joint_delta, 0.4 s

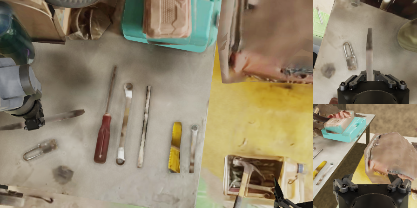R joints -116 73 71 135 23 -33 -37, 303 -332 148, 79 20 -58, 25 -97 0, 90. L joints 113 70 -30 -108 90 -12 -18, 384 278 70, 0 0 -100, 95 33 0, 17. Camera 175 -32 1165, 25 3 -97, 11 -99 0

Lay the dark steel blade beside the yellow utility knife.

L470495501487506487484483
